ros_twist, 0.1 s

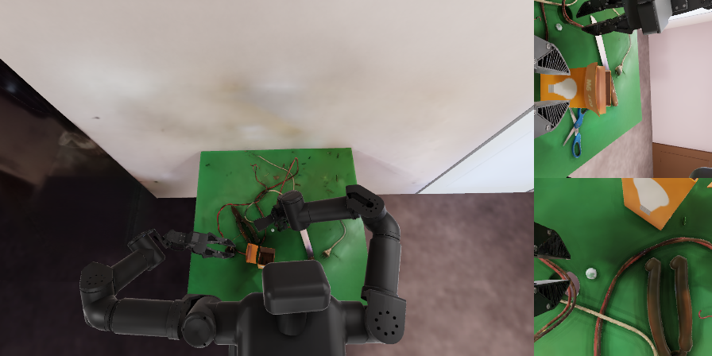R 372 19 64, -5 7 -100, 88 48 -1, 24. L 236 207 182, -11 -91 -41, -99 12 0, 30. Camera 49 49 1361, 39 2 -92, 1 -100 -1

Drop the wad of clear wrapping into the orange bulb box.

right_twist: {linear: {x: -0.030, y: 0.052, z: -0.037}, angular: {x: -0.18, y: -0.06, z: 0.12}}
right_gripper: {position: 0.024}
left_twist: {linear: {x: 0.000, y: 0.000, z: 0.000}, angular: {x: 0.00, y: 0.00, z: 0.00}}
left_gripper: {position: 0.030}
